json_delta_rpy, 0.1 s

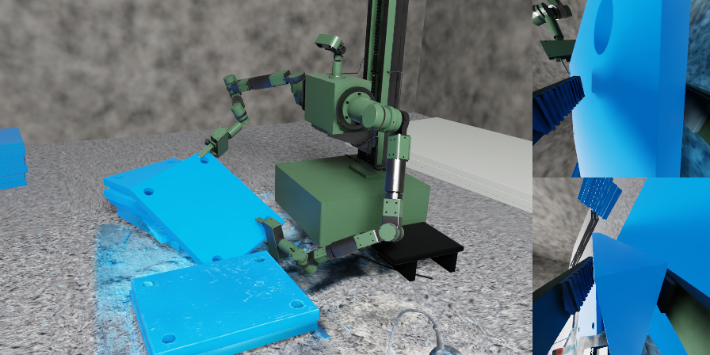R 526 -256 323, 82 33 -47, -17 -64 -75, 53. L 363 85 97, 18 -98 -5, -21 1 -98, 86. Camera 938 1742 965, -32 -88 -34, -94 34 0

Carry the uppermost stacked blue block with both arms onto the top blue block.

{"right": {"position": {"x": 0.2, "y": -0.2, "z": -0.6}, "grip": 0.13}, "left": {"position": {"x": -0.2, "y": -1.1, "z": 1.0}, "grip": 0.96}}
